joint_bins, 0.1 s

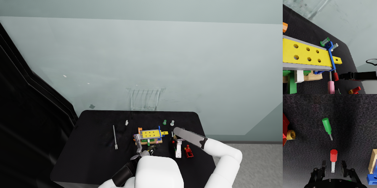R joints 89 41 -114 -86 -39 -28 47, 499 -220 59, 28 -4 -96, 1 100 -4, 33. L joints -3 20 43 -113 -73 12 36, 420 -54 116, 72 -54 -43, -11 -71 70, 14. Camera -79 65 1197, 70 2 -71, 5 -100 3

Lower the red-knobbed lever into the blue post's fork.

127 127 128 129 128 128 128 124 128 128 128 128 128 128 128 0
